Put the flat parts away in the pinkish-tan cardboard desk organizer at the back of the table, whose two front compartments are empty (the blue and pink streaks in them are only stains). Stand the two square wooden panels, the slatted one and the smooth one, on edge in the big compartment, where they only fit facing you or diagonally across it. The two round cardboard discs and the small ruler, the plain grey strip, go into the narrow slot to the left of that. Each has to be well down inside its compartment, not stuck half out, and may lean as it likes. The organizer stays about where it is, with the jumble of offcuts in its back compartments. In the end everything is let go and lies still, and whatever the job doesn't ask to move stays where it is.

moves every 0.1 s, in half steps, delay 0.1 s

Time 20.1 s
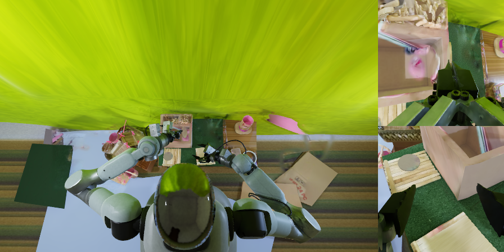C569 R501785315427557539549503587066e617740222 L484765342541575552590457492001e375732261

R412524455487514484500 L415496503507494533500
R413522471487514482500e537458725 L415500503507492533500
R433544484487510470500e516438787 L419508500507492531500
R435556484485510466500e457462770 L420512504507494531500
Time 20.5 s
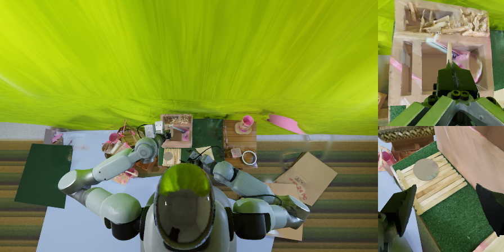C569 R484787309435565540558507581065e612744243 L466766343519579558598479496001e372726261

R438564493486510462500e412482738 L441512501504496524500e482466503
R435558500488508463500e380500693 L462506500502496516500e485464506
R442538507492504475500e390508626 L480500501501498508500
R455524511496504484500 L496500499
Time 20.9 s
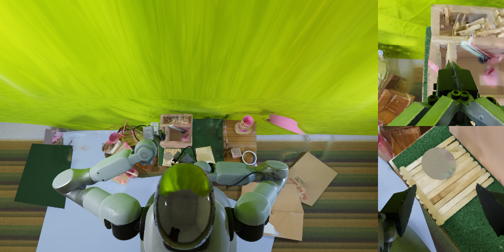C569 R473797308452580537564503577065e600742276 L457768344508580560600491498001e369722261

R479514511498504490500 L500498500
R490506504e484498515 Le494488501
R503502504e501492508 Le494488501
R503502504
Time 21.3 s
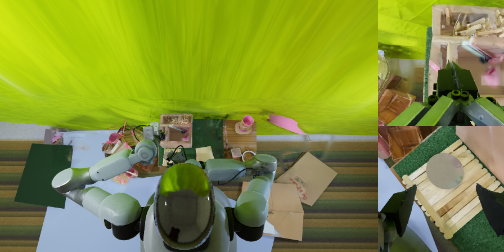C569 R469799309457583537565500576065e591743284 L457768344508580560600492498001e369721262

R502502502
hold
hold
hold
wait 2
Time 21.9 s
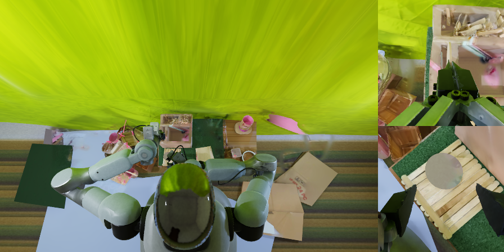C569 R469799309457583537565500576065e590743285 L457768344508580560600492498001e369720262

R495510505 L500510498
R487520510500498500500 L499520496
R476532516e483478535 L499538496
R471540523500498500500e475470546 L500550498
R477534524 L502556498e501506494
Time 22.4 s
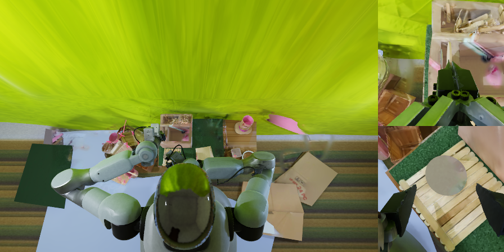C569 R466803311457583536565501576065e588741287 L457772343508579560600492498001e369721260

R485528519 L504556497e501506496
R489518508e488474530 L504554499
R494512503e491464536 L504556499
R498510502 L504546499
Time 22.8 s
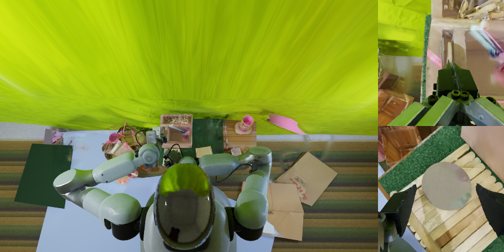C569 R463809314457583536565500576065e585738293 L458784343508580560600492498001e369723259

R498512500 L500534498
R498506498e497478519 L500516500
R500504498e497478517 L500508500
R502504498
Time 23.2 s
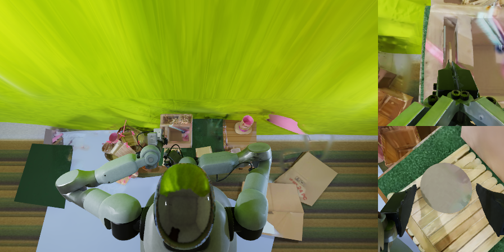C569 R463809314456582537565500576065e584734296 L458788343508580560600492498001e370724259

R502504498
R502504498
R502504498
R502504498
R502504498
R502504498
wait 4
R502506498
R502508498
R502506498e498482512
R502506498e498482512
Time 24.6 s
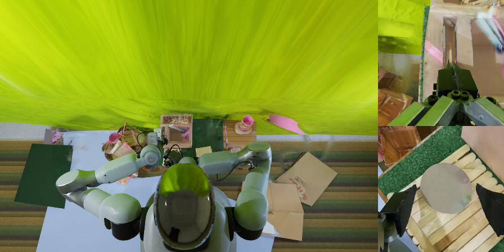C569 R463810314456582537565500576065e584733297 L458788343508580560600492498001e370725259

R502508498
R502508498
R504506497
R504506497
R502506498
R504506497
R504506497
R504506497
R504506497
R504506497
R504506497
R504504497 L500500500500500500514
R505502495 L500500500500500500507
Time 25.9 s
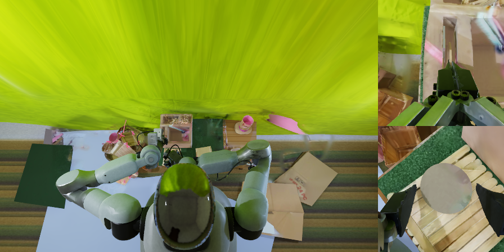C569 R463810314456582537564500577065e583731299 L458788343508580560600492498002e370725259

R505502495498500500495e498478514
R503502495498500500495e497472519
R504504497500498498494
R503504495500498498494
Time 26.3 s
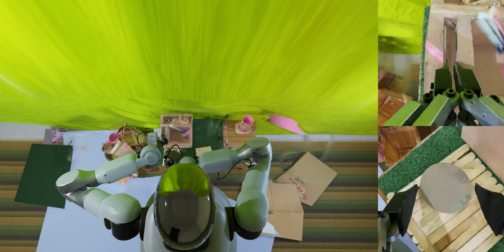C569 R463809314456582536564501577062e583728301 L458788343508580560600492498005e370725259

R503504495500500500494 L500494500
R504504497498500500494 L500488500
R504504497498500498494 L498470500
R504504497500500498494e494484511 L496456503
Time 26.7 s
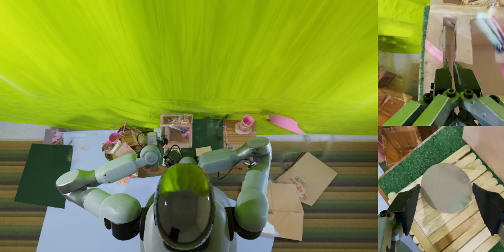C569 R463809314456582536564501577057e582727302 L458787343508580559600492498005e370724259

R504502497500500498494e494482513 L501442506501502496500
R504500497500500498495 L507436507501502494500
R504488497500500500495 L522440511500504486515
R504476497500500500507 L534450513499506480515
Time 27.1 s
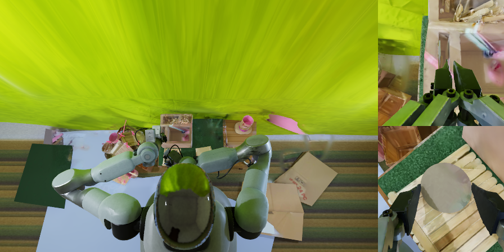C569 R463809314457583536564500577056e583724303 L461776343514580558599485496008e369721260

R512446500503498506500 L536462513499506478511
R515418504506496511500e548454499 L538468510497504478500
R539416502511492521500e589448474 L539476504497504478500
R553424500516490528500 L543478501497506478500
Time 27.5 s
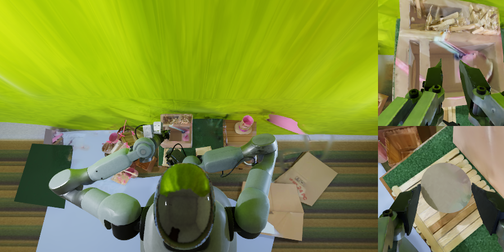C569 R467800314452580537562501578056e590719301 L469770344528578556596471493019e368719260

R572440497516490526500 L543486493495506479500
R568438495516488528500 L543488493497504478500
R574442507514486528500 L547492489496504476500
R577450514514486526500 L548494484496506476500
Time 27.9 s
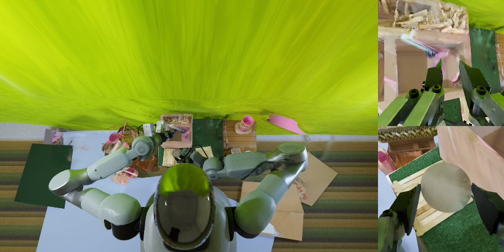C569 R482786314432561539553504585056e615707284 L480767342545573551588453490019e368720259

R580458532514486524500e581454384 L548496484495504479500
R579466540514484522500e561466395 L548496484495504479500
R582476556513484518500 L554494483496506476500
R578486559511484517500 L550496482496506476500
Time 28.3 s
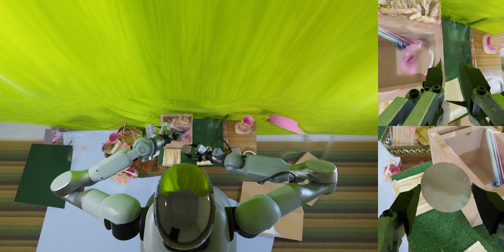C569 R496779319417546533540505592056e629699266 L491765339559566547578439488019e369723258

R578486569513482516500 L550496484494506477500
R578490571512482514500 L550498486495504479500
R576492573512482514500 L553506492495504481500e522542499
R572490570510482515500 L558514493497504482500e529548502
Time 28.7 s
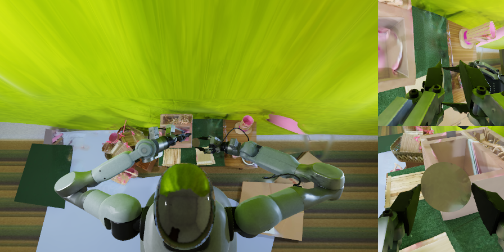C569 R509777329409534524527504596056e631697262 L501764336569558543568428487019e371727257

R553494555509488509500e490520516 L545522505498502488500
R537498541507494505500e493520507 L536528511
R512498514503496504500 L520522513
R501498506 L513514508
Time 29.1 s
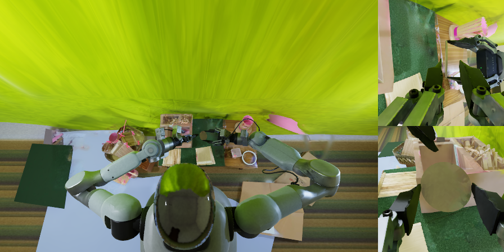C569 R518777338406528518519501598056e629699265 L510769336574553541563423487019e376734259

R496496499 L503506508
R493496497
R493496497 L497500505
R493496497 L498498502
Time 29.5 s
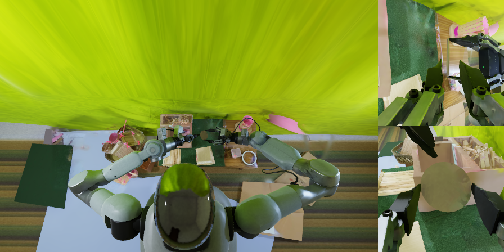C569 R519777339406528518519501598056e629700265 L511770337574554541563423487019e377736260

R495496497
R498498498
hold
hold
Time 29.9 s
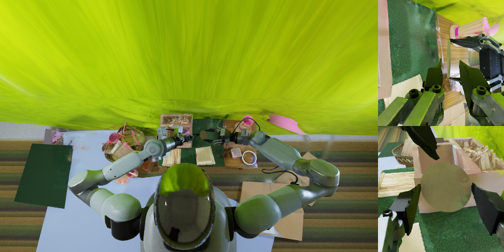C569 R518776338405527518519500598056e629700265 L511770337574554541563423487019e378736260

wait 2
L507506507500500498495
L516514512500500498495
L520520513498500498494
L522520511
L513512508
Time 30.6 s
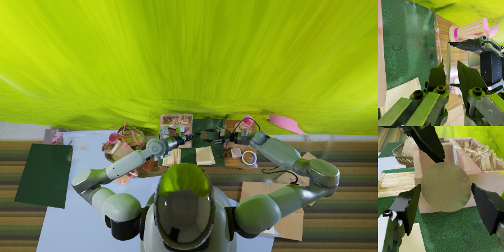C569 R518776338405527518519500598056e629700265 L514772339574553541562423488014e380738261

L504506501
L500504502500502500487
L500504500500502500487
L498504500500500502493
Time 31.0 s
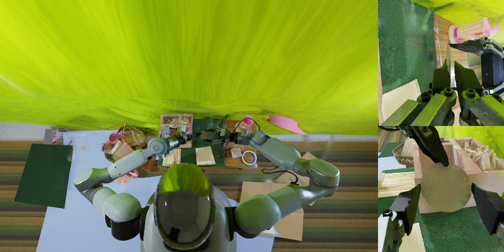C569 R518776338405527518519500598056e629700265 L516773340575553540562422487001e381739262

L500502500
R500500500500500500514
R500500500500500500509
R517502493500502498506
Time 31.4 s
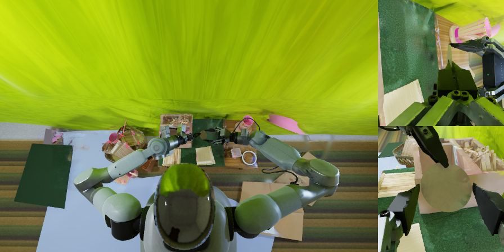C569 R518776338405527518519500598061e629700265 L515773340574553541562423487001e381739263

R532504487
R507518465492516489500 L490496500501498504500
R472534448487528482500 L476490500501498508500
R439530422483528480495 L450476502504496516500
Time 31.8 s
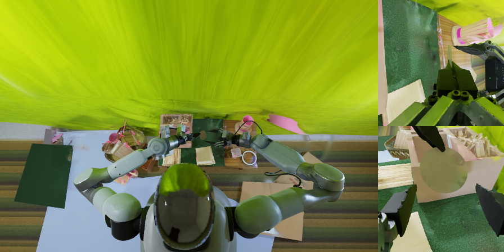C569 R522780336410534526528501596065e631698260 L514773340573555541564424488001e380738263

R431530422483528480495e509508468 L430468505506494525500
R428526426485528482494e502520486 L422464504507492529500
R430526428483528482494 L421464502506492527500
R431522436483524480494 L417472501507492529500
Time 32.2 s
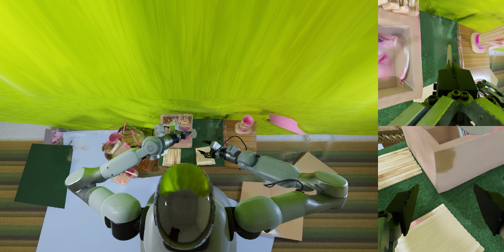C569 R510789323427554543554505584058e632701257 L497768341557567547579440490001e375730262

R434520439483522480494 L415478501509494531500e478472489
R440518451485518480494 L415486501507494531500e482476487
R445518456485516480494 L413492503507492529500
R451512469485516480494 L413498503507492529500
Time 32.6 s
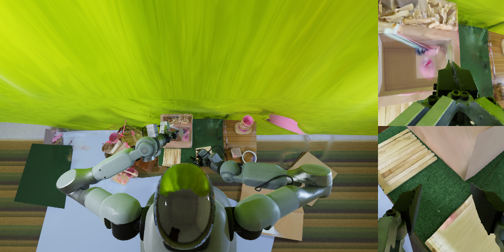C569 R501795314445570546568504573051e625710268 L479766342538576553591460492001e371724261

R453512471483514480494 L412506504507492531500
R457508482485512480494 L415512501507492531500
R459508486485510480494 L419516500507492529500
R469506495489508483494 L443514499503494522500
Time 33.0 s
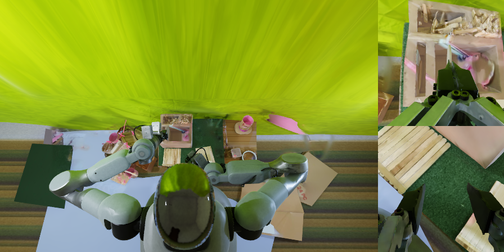C569 R493798309462583541576502565044e612722281 L461768344517579559598481496001e368720258

R475504498492506487495 L461512498500496514500
R488504500495502495500 L483506497501500506500
R492498503e490496514 L494500499
R503500504e497492509
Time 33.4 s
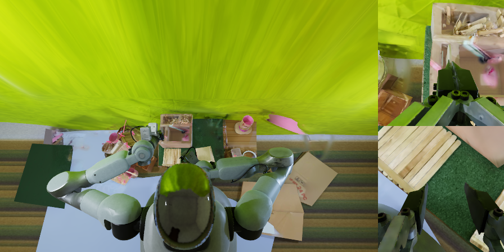C569 R490799308467586538577501564040e604726288 L456769344512579560599487498001e367719257

R503498506
R501498504
R501496506
R501498504
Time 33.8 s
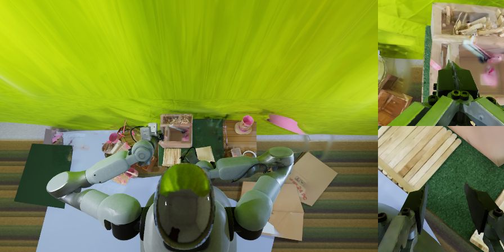C569 R490799308467586538577501564040e604725288 L456769343512579560599487498001e367718257

hold
hold
hold
R497510507502502498460 L500512498
R492522511500500498460 L502522500
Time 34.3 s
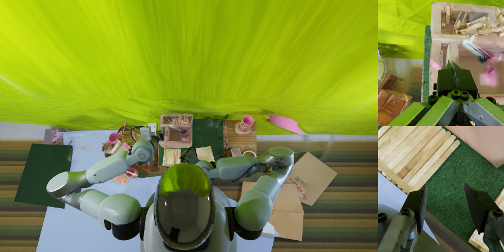C569 R490799309468586540578500563030e603726289 L456770343512579560599487497001e367719257

R482538515500500500470 L504536499
R481550519500500500489 L506544501
R481546511e476504518 L506550499
R487536510e481496519 L506550499
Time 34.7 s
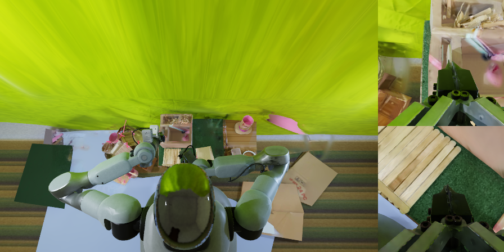C569 R487807313468586539578500563000e600727290 L457777343512579560599487497001e368721256

R493520507 L506548499
R498514502 L506550499
R498512498 L504540501
R497512496 L502532500
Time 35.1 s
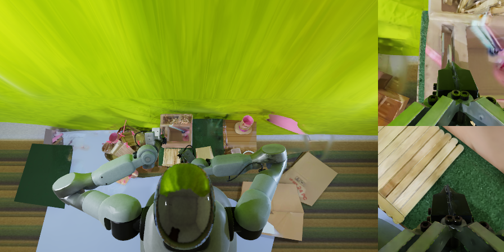C569 R486810315468586540578499563000e598727292 L458787343512579560599488497001e369724256

R497510494 L502516502
R497506492e497496507 L502508502
R496506490e497496507
R498506490
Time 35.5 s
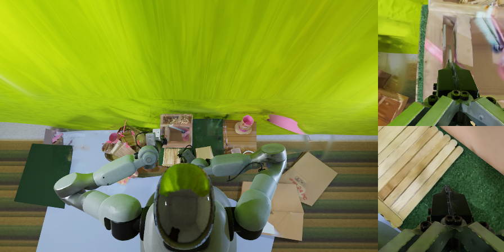C569 R486811315468586540578499563000e598727293 L458789343512579560599487497001e369725255

R498506490
R501506492
R501506492
R501506492
R501506492
R501506492
R501506492
R501506492
R501506492
R501506492
R501506492
R501502492 L500500500500500500514
R501498492 L500500500500500500507
R501498492
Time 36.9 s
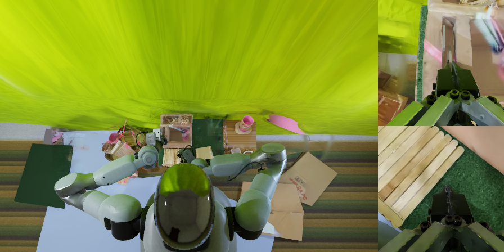C569 R486811315468586540578500563000e597726293 L458789343512579560599487498004e369725256

R499498496
R496498499 L498488500
R490498500 L498478498
R475498498 L489456494503498493500
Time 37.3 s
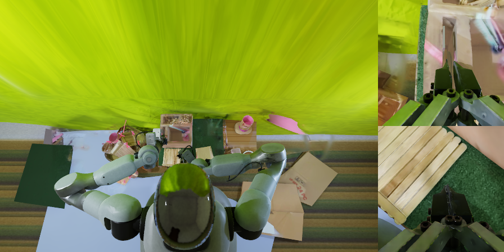C569 R485811314468586539578500563000e596727294 L458787343512579560599487498005e368723254

R465498499 L482442489508498487500
R451498497 L475454482513496480519
R445500496 L475476471514494474519
R441498495 L472494466512494474514
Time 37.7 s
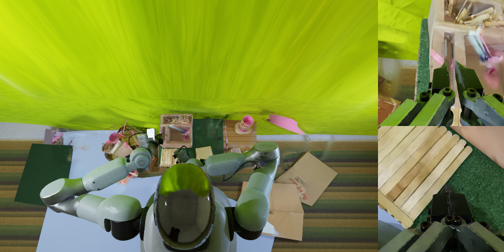C569 R477810313468586539577500563000e589730297 L455778340521571567596472499019e362711245

R445498496 L472496466512496474505
R457500497 L476506463510496472500
R467500499 L476514461508496470500
R494480501 L475522459504494471500
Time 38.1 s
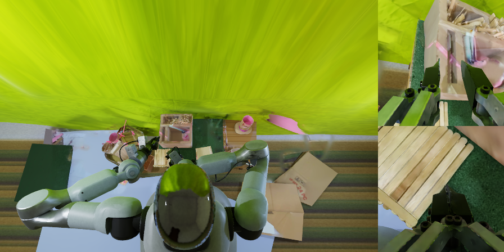C569 R468810313468586539577500563000e582732299 L451776334534558574587451498023e357695235

R512460500 L472528460502494471500
R544452507510486511500e580450492 L477532459502494471500
R567454512519474519500e630428466 L473536460502494471500
R590478508523470519500 L477538459501496469500
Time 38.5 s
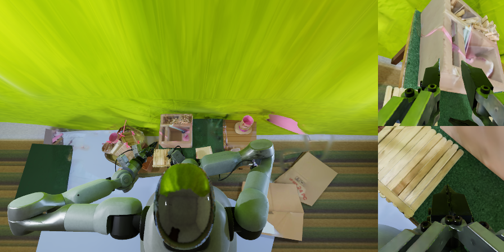C569 R473804314461583540573501568000e589727297 L448780328543548576576435499023e357687232

R579488502523468519500 L473540460501494469500
R586496505519468515500 L475542459499494470500
R587494513518466513500 L479544459499496470500
R591494526515466506500e580428419 L478544461500496472500
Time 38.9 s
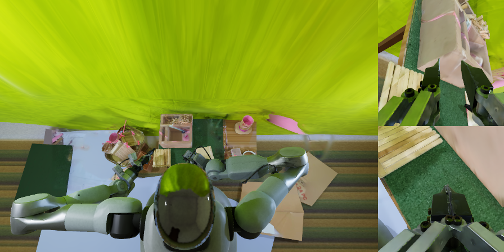C569 R490801314437567539550498586000e616710282 L445786319552533579555417499023e357691232

R594498534510466496500e560438430 L478544461499496470500
R586492545504468489500 L480542461499496470500
R577488551501468484500 L479544459499494470500
R567488550499472480500 L479544459499496470500
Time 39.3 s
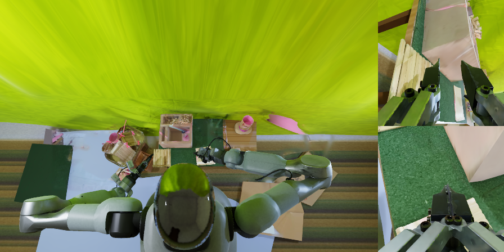C569 R506801319433571522525494597000e626699273 L442793311556520581534406499023e358701231

R562490549498476476500 L481544458499496470500
R551488545498476476500 L478544463500496472500
R545488544496476476500 L482544462500496472500e522568470
R547490543496476474500 L484552472500496474500e527574467
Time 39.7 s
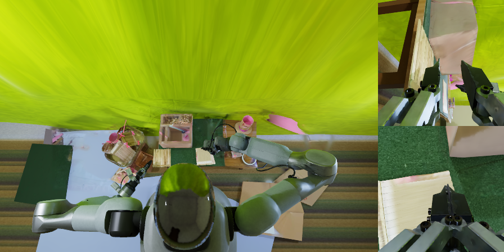C569 R517800325443582507506496600000e624692277 L440800303557506582511401499023e361714228

R547490543496478474500e476480540 L487556480500496476500
R536490537497482478500e477486534 L491548495500496488500
R527490532498486484500 L495538505
R513492520501492492500 L497518507
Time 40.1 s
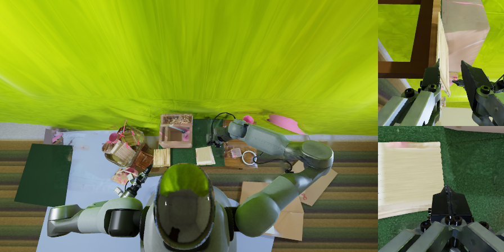C569 R525799330455589497493500600000e620688283 L439808301556499583500400499023e366725225

R504496514 L499506504
R501498504
R499496504
R499496504
R499496504
hold
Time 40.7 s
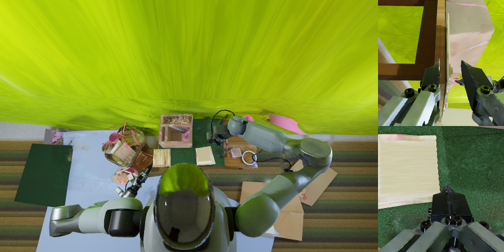C569 R526798332458590496491500600000e619687285 L439809302556500583500400499023e367727225

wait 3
R486524500 L515500520500498498500
R471548498 L528500538500496498500
R468562491 L534494547502496498492
R472560490 L529496544502498500492
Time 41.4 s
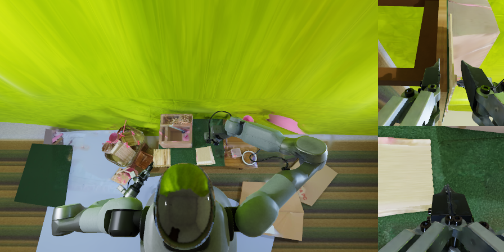C569 R522804333458591497491499600000e616690288 L443810307554500584500400500022e368729226

R485540492 L516496526502500500493
R495524491 L507496507
R501512496 L502500498500500500484
R501510494 L502500498500500500484
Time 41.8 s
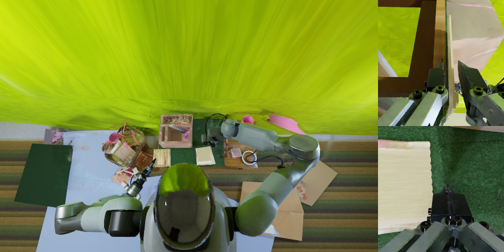C569 R519809333458591497491499600000e614693291 L445809311554499584500400499010e368730227

R502506490 L502500498500500500491
R501506484
R503506469
R508506458
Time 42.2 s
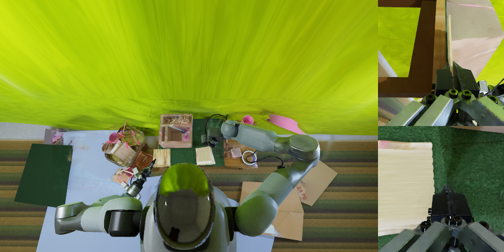C569 R519809331458590498491499600000e615693289 L445809311554499584500400499003e368729227

R509506444 L501474494
R509506438 L500450490
R506506446 L507412491507508509498e465428493
R504506459 L515384492515516516498e460408500
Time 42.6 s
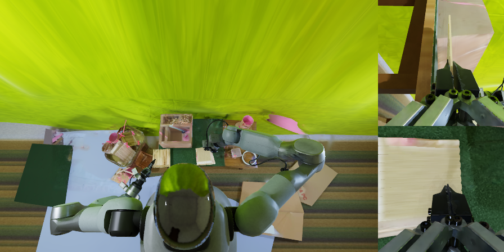C569 R521809322458591497491499600000e618692286 L446801309556499583503400497003e365722227

R503484481 L522386501523522521498
R503462493 L529408506526526526498
R505448493515496508500 L528426512529528528498
R510446484532492513500 L525432514529528528498
